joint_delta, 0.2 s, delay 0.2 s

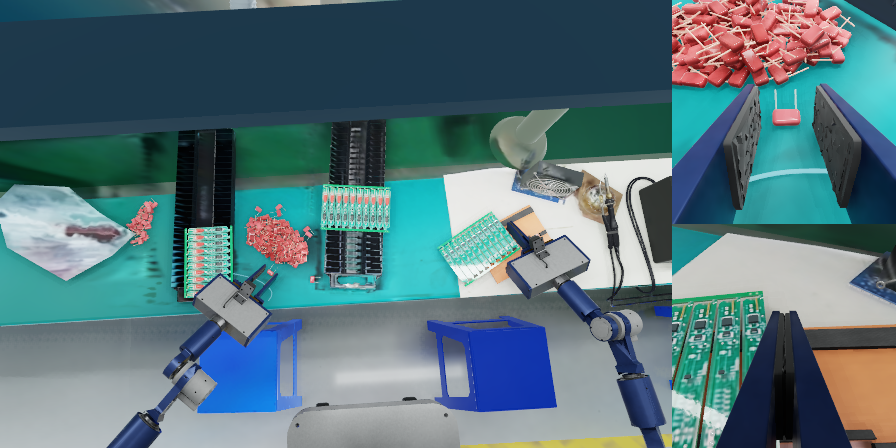R joints -69 54 69 -76 65 29 -30, 666 -354 33, 81 31 -49, 36 -93 1, 0. L joints -108 -56 139 -94 -33 26 -4, 592 247 19, 63 -54 -57, -65 -76 0, 28. Camera 446 88 1162, 22 -1 -97, -6 -100 0

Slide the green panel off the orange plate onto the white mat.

R492511503475448510549500 L497495502508499498503498
